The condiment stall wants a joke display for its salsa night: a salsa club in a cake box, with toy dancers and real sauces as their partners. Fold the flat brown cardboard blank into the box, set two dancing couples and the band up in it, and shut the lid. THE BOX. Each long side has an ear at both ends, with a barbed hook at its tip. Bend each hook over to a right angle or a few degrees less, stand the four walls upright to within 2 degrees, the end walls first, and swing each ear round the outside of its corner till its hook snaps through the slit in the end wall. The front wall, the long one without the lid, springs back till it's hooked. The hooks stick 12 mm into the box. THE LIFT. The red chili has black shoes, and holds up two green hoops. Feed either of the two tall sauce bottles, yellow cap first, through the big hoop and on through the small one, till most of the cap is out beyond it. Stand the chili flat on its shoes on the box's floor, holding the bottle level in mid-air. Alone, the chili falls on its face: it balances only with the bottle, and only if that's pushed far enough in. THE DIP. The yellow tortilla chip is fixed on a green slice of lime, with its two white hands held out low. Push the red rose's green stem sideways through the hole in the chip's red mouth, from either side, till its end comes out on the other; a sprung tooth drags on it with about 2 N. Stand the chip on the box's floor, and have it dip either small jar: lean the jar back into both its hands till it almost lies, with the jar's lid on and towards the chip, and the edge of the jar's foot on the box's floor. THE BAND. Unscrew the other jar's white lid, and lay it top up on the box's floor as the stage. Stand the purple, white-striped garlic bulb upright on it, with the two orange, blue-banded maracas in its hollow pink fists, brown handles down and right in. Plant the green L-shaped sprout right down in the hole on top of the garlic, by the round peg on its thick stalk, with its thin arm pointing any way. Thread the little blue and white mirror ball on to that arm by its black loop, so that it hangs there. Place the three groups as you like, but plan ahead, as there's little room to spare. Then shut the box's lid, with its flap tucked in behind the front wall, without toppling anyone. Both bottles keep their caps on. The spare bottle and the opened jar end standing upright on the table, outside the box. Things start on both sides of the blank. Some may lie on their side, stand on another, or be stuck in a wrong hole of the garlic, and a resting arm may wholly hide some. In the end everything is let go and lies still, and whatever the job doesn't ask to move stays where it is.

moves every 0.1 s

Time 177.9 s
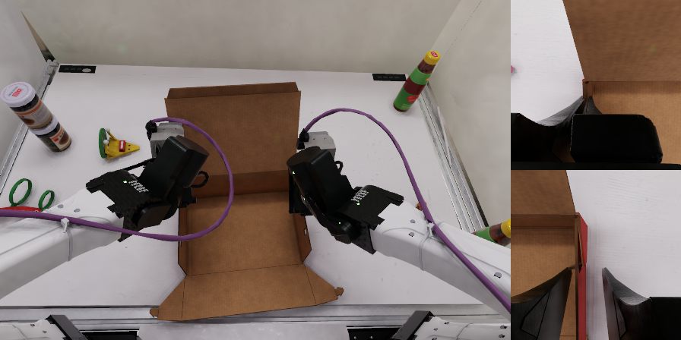C559 R531653329490572568599504510034 L469652329494572569599498511005

R503504497
R503504498
R503504500
R503503501
R502503502
R502502502
R502501503
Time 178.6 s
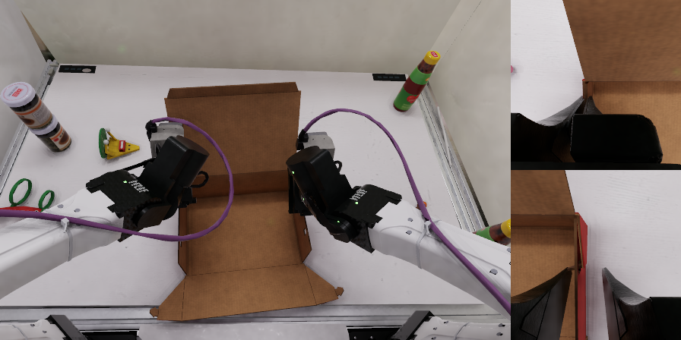C559 R531654329490573567599504510034 L469652329494572569599498511005

R502499503
R502498503
R502498503
R502497503
R502497503
R502497503
R502497502
R502497502
R502497502
R502497502
R502497502
R502497502
R502497502
R502497502
R502497502
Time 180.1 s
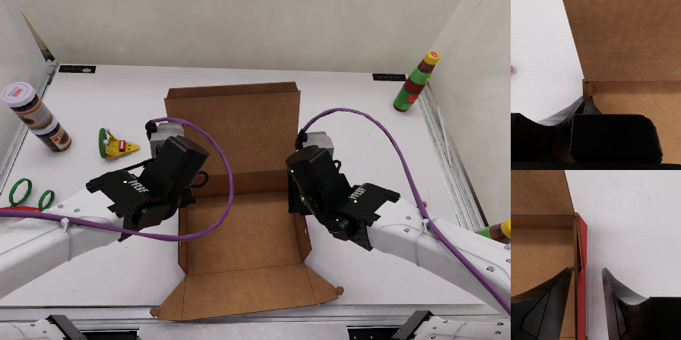C559 R531655330490574567599504511034 L469652329494572569599497511005

R502497502
R501498502
R501498502
R501498501
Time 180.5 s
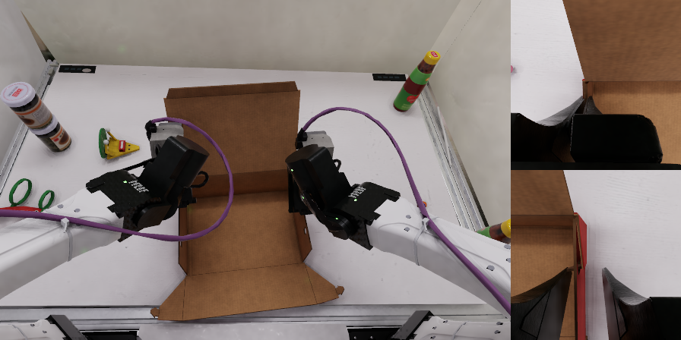C559 R531655330491574567599503510034 L469652329494572569599497512005

R501498501
R501498501
R501498501
R501498501
R501498501
R501498501
R501498501
R501498501
R501499502
R501498504
R501498505
R500498506
R497500504
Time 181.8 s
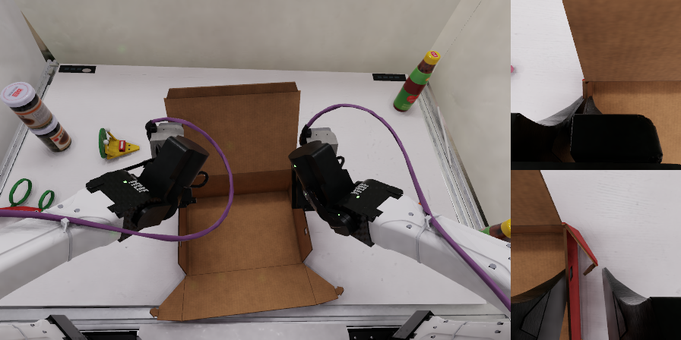C559 R534653332494573568600501508034 L469652329494572569599498511005

R492502500499497502500
R492504499499497502500
R492504499499497502500
R492504499499497502500
R492504499499497502500
R492504499499497502500
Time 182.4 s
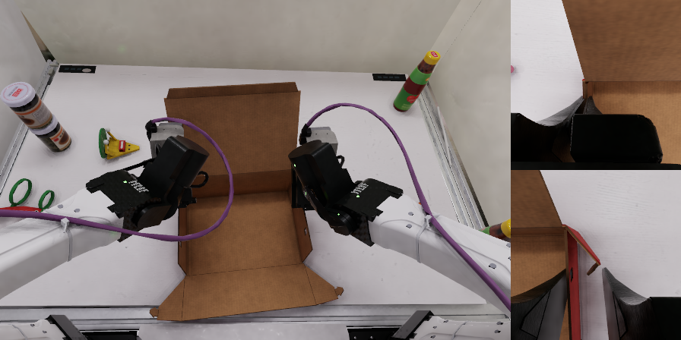C559 R533653332494573568600501508034 L469652329494572569599498511005

R492504499499497502500
R492503499499497502500
R492501498499498503500
R493500498499498503500
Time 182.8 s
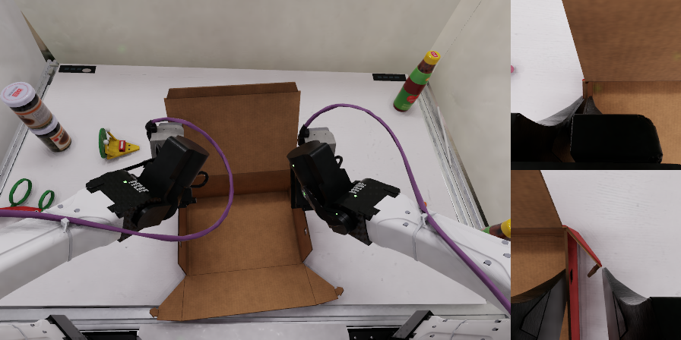C559 R533654332494573568600500508034 L469652329494572569599498511005

R493500498499498503500
R493500498499498503500
R493499498500498503500
R493499498500498503500
R493500498500498503500
R494500498499498503500
R494500498499498503500
R494500497499498502500
R494500497
R494500497
R494500497
R494500497
R494500497
R495500498
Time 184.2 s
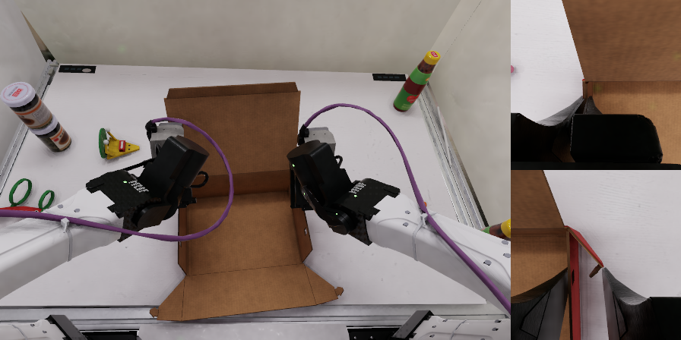C559 R533654332493573568600501509034 L469652329494572569599498511005

R496500498
R497500499
R497500499
R498499499
R498500492
R498500485
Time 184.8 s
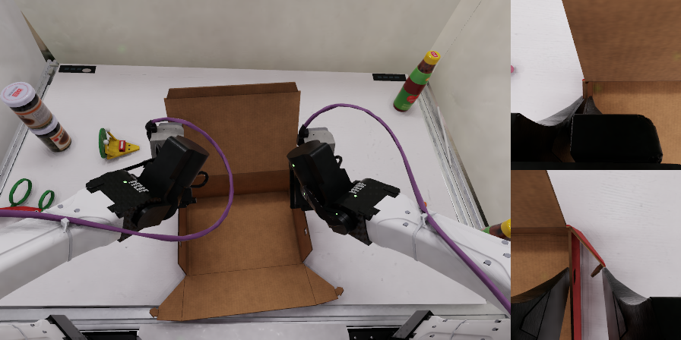C559 R532654332492573567600502510034 L469652329494572569599498511005

R499489482
R502479479
R507468481500502501507
R507459485500502500507
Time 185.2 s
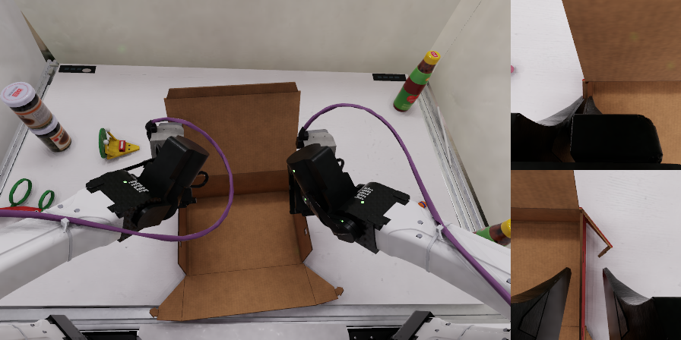C559 R531649327489573567599503512038 L469652329494572569599498511005

R506460489500503500508
R506467490
R508484489498503498500
R509494490498503498500
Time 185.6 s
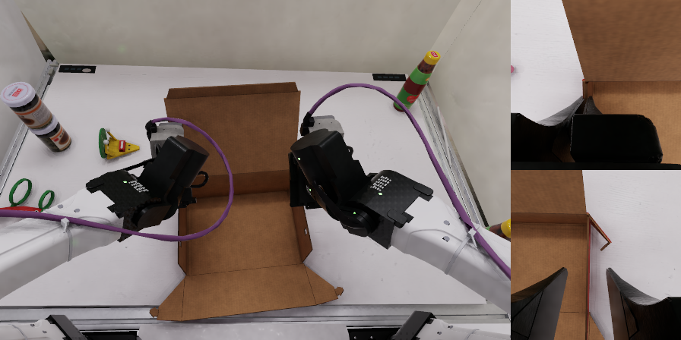C559 R531640326489573567599504512043 L469652329494572569599498511005

R508498492499503498500
R506496495
R505495496
R505495497
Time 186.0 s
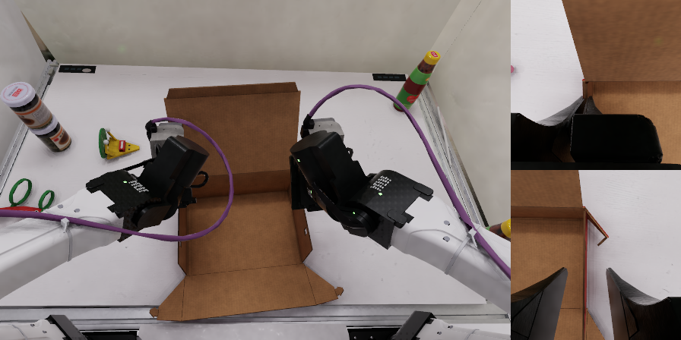C559 R531640325490574566599503512043 L469652329494572569599498511005

R504494497
R504494498
R504494498
R504494498
R504494498
R504494498
R503494498
R503496499
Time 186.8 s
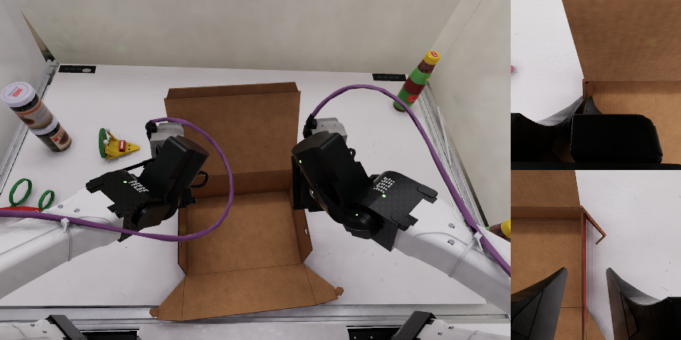C559 R532639325491574567599503510043 L469652329494572569599498511005

R502498499
hold
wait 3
R503501502498505502495
R506501504496511504495
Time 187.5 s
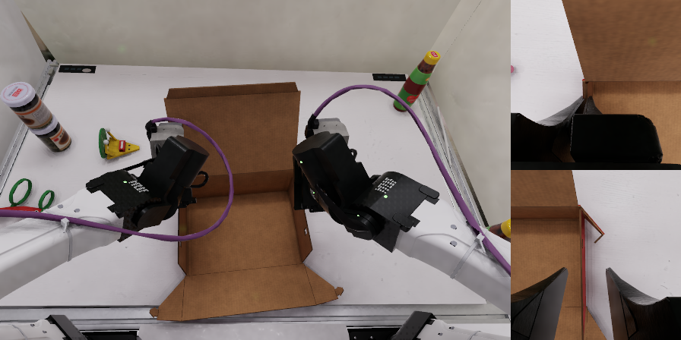C559 R533639325492574567600503508041 L469652329494572569599498511005

R508502506494518506488
R510505507492522507491
R513511507490526507486
R515514505489527507492
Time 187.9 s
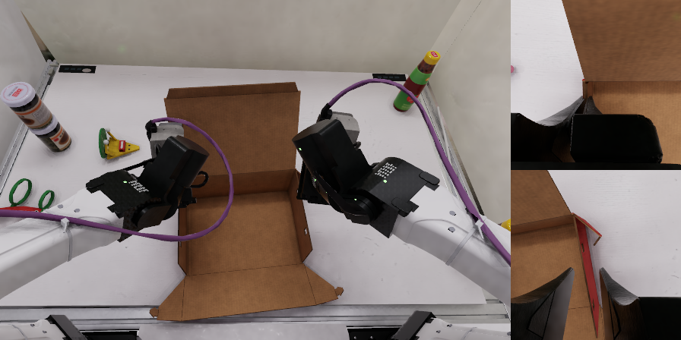C559 R534637327497576565599511493029 L469652329494572569599498511005

R515513504488527508487
R515512504489527508492
R515512504488528508487
R514513502488527508492
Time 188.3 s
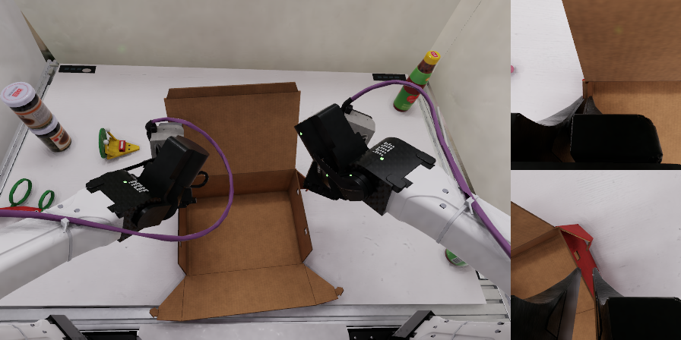C559 R538638329507581558592518464011 L469652329494572569599498511005

R513514501487527509486
R513514500487526509492
R510517499488523508500
R507520497489519507500
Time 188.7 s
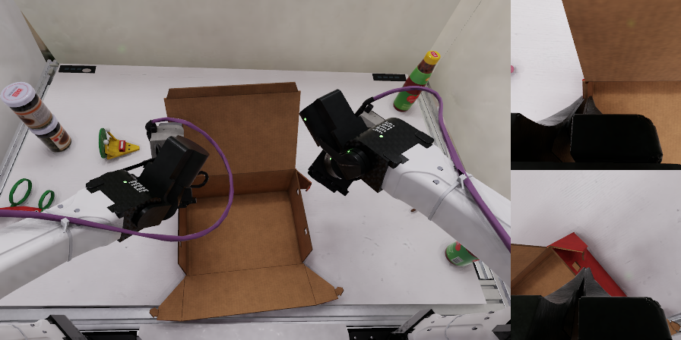C559 R542639332514586550579521442000 L469652329494572569599498511005

R505521496490514506500
R503520495491509504500
R502520496493505503500
R501521495494502502500
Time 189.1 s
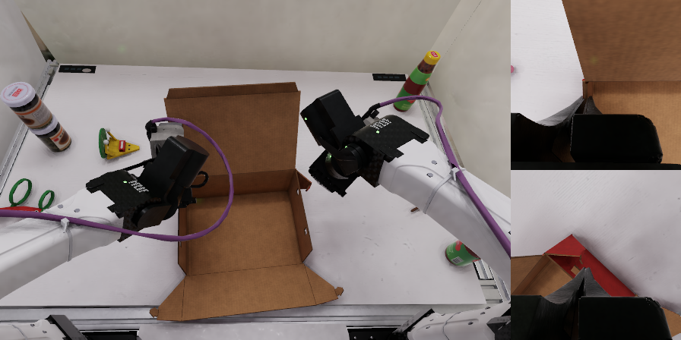C559 R542641332515588546572522434000 L469652329494572569599498511005

R501523495494501501500
R502523495494501501500
R503522495494501500500
R503520495494501500500
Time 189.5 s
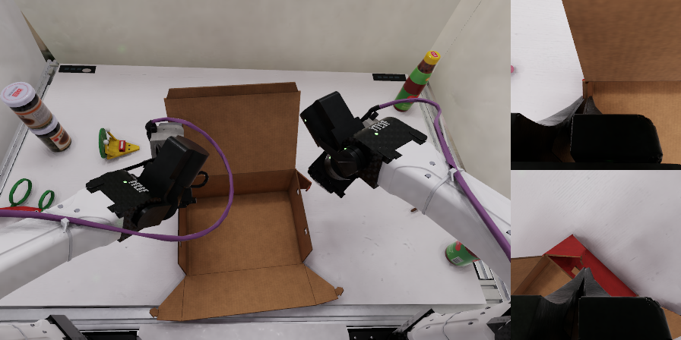C559 R542642332514588546572523434000 L469652329494572569599498511005

R503519495494501500500
R503520494493500500500
R503520494493500500500
R503519494493500500500
R503519494493500499500
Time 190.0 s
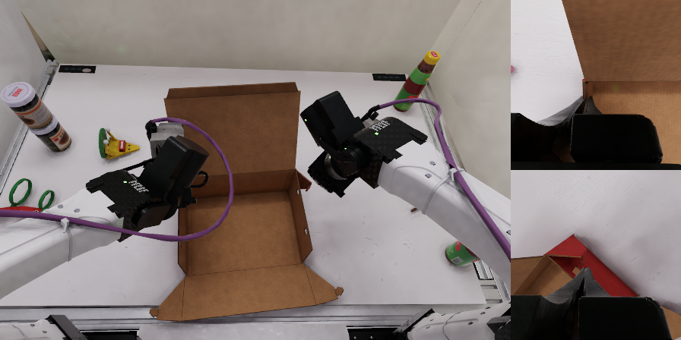C559 R542642332514588546571524434000 L469652329494572569599498511005

R503520494493500499500
R504519494493500499500
R504519494494500499500
R503518494494500499500
R503518494494500499500
R504518494494500499500
R504518494494500499500
R504518494494500499500
R504518494494500499500
R504518494494500499500
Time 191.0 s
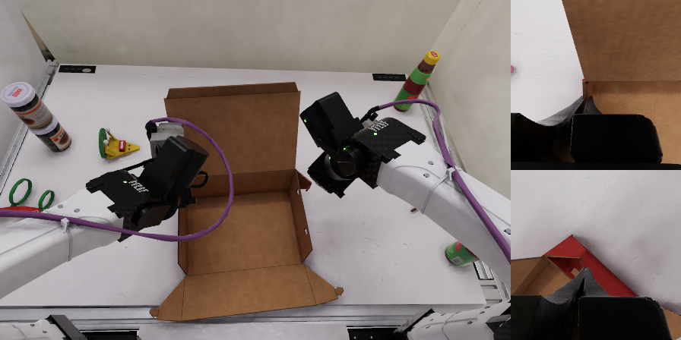C559 R542644332514588545571522434000 L469652329494572569599498511005

R503517494494500500500
R501512496496500500500
R500505498
hold
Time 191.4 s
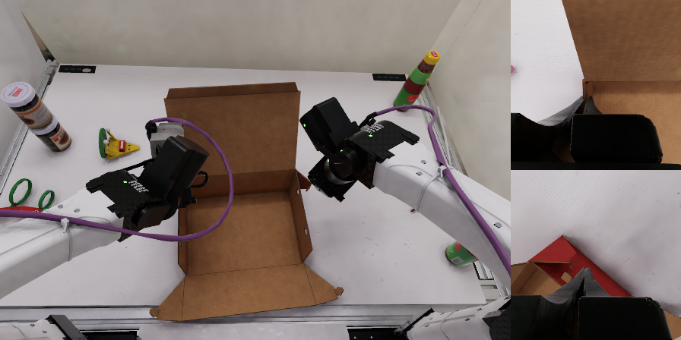C559 R543647331515590542571519432000 L469652329494572569599498511005

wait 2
R498509499
R497517500
R497517500
R495516502
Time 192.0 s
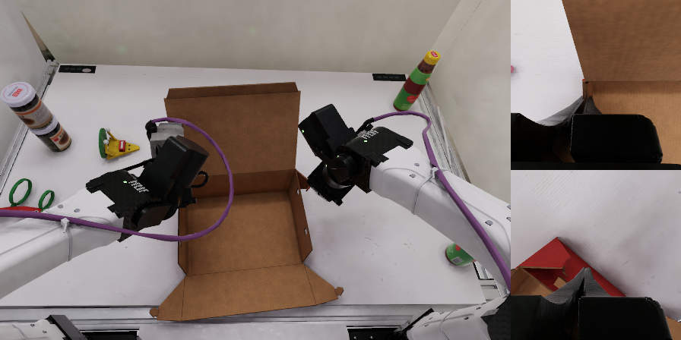C559 R543651330515590540571518432000 L469652329494572569599498511005

R492513504
R492512504
R491509504
R490504505
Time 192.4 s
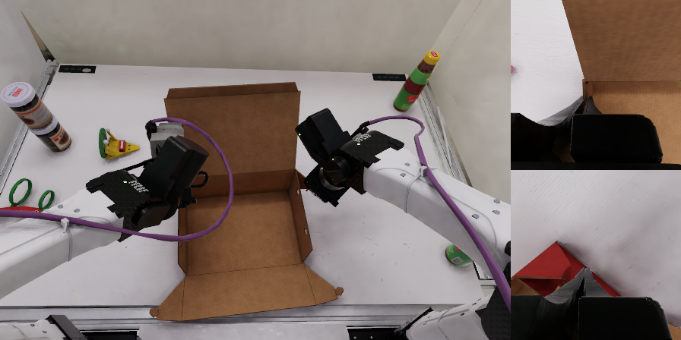C559 R543655331515590540571518432000 L469652329494572569599498511005

R491501504
R490498504
R489495506
R487494508
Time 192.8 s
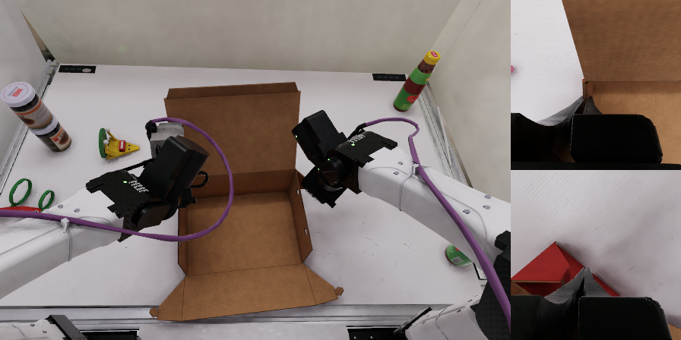C559 R542657331516591539571517431000 L469652329494572569599498511005

R486493510
R487491509502499501500
R490490508503499501500
R492490506
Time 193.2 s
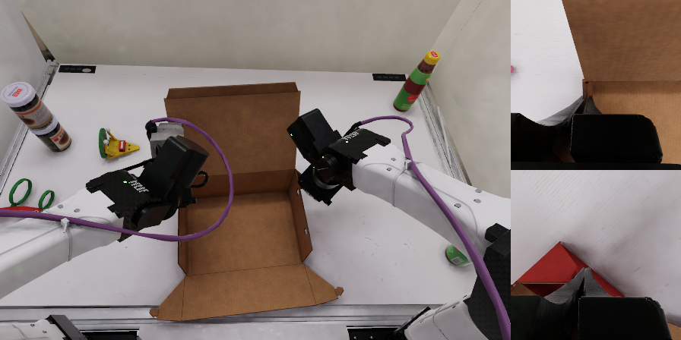C559 R540657332516591539571517432000 L469652329494572569599498511005

R493491504
R493491504
R493491504
R493491505
R493491504
R494491504
R496492504
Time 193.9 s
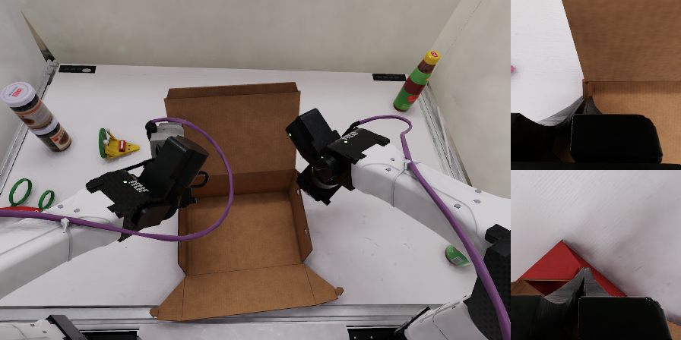C559 R539657332515591540571518432000 L469652329494572569599498511005

R496493504
R496493504
R496493504
R496492504
R496492504
R497493504
R498495503
R498495503
R498495503
R498495503
R498495503
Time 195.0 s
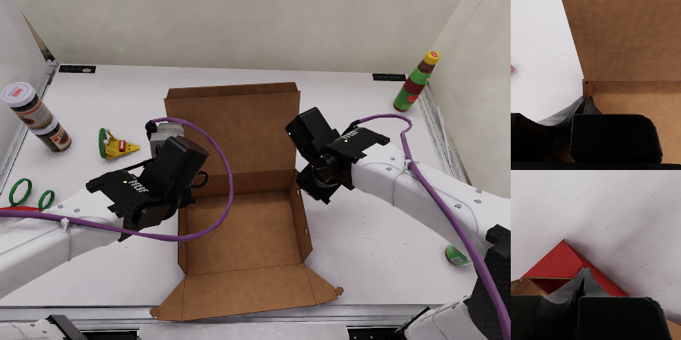C559 R539656333515590540571518432000 L469652329494572569599498511005

R498495503
R498496503
R498497503
R499498502
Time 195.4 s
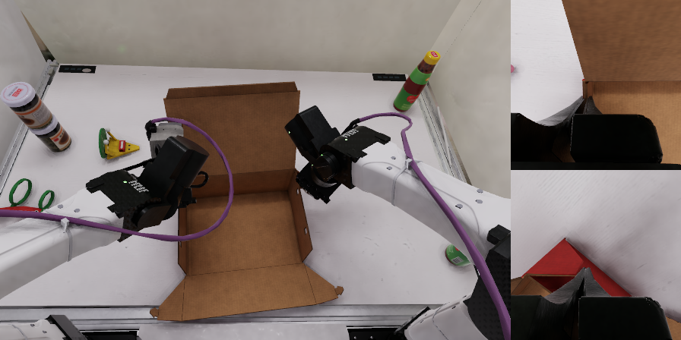C559 R539655333515590540571518432000 L469652329494572569599498512005

R499498502
R499498502
R503498499
R508499496
R512491494
R515484493
R517477491
R519474490
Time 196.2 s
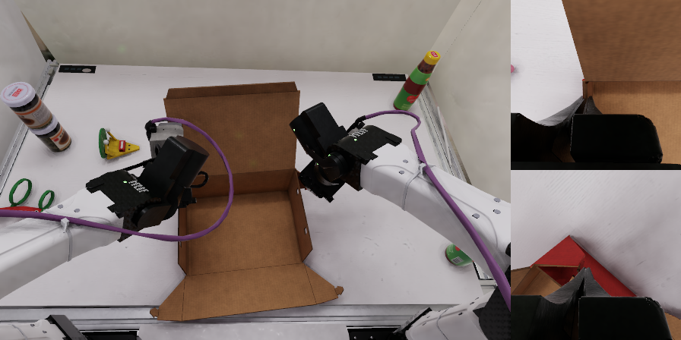C559 R540651332513589543571521433000 L469652329494572569599498512005

R519477491
R516478493
R513486493
R510492493497499499500
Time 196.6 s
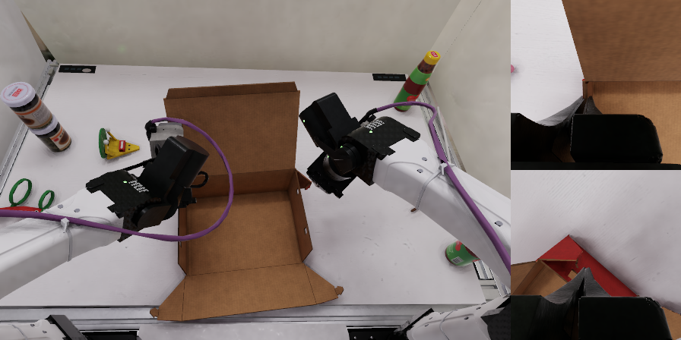C559 R542645332514589543571521432000 L469652329494572569599498512005

R509496494
R507496495
R506497496
R506497496
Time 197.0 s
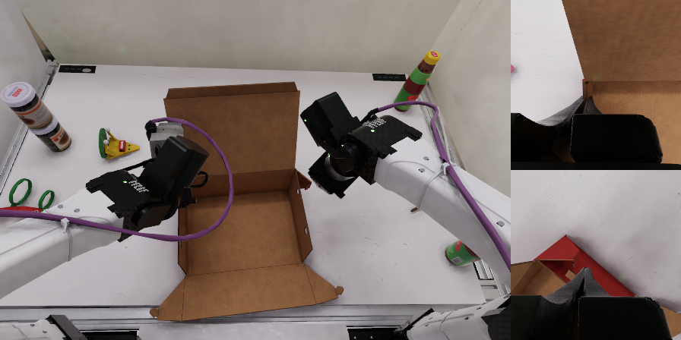C559 R543645331515590542571520432000 L469652329494572569599498512005

R506497496
R505497496
R505497496
R505497496
R505497496
R505497496
R505497497
R503497497
R501499498
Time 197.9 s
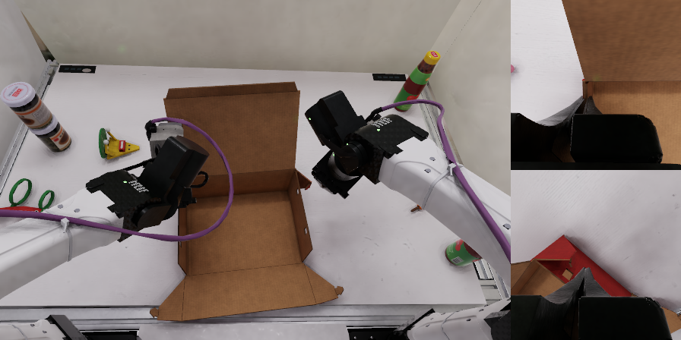C559 R544644331515590541571520432000 L469652329494572569599498512005

hold
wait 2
R501500495501495500514
R502500492503489499512
R501499490506483499515
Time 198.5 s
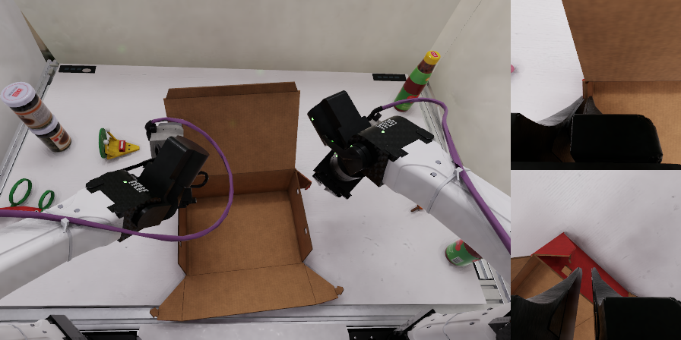C559 R545643330512589543574521436012 L469652329494572569599498512005

R500501489507478498500
R496503494508475497512
R491503499509473496509
R487504504509473496519
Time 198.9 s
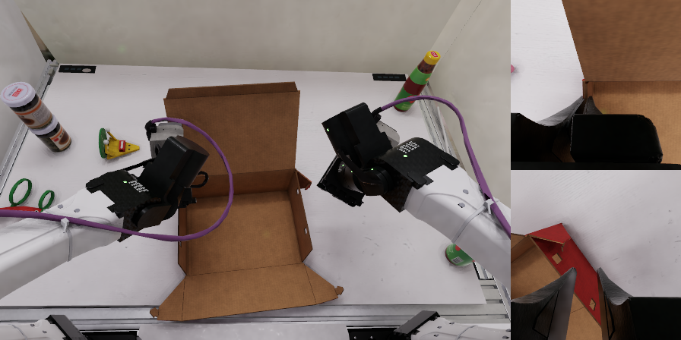C559 R545641327504586552586523454026 L469652329494572569599498512005

R484503508509472496513
R480502511509472496522
R478502513510471495513
R476502514510471495516
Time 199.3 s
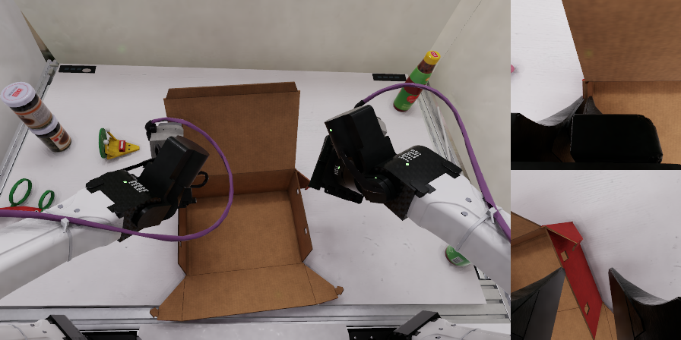C559 R541640329494581558595522478049 L469652329494572569599498512005

R475502515510471495507
R475501516509471494505
R475503515509472494500
R479506512506478495500
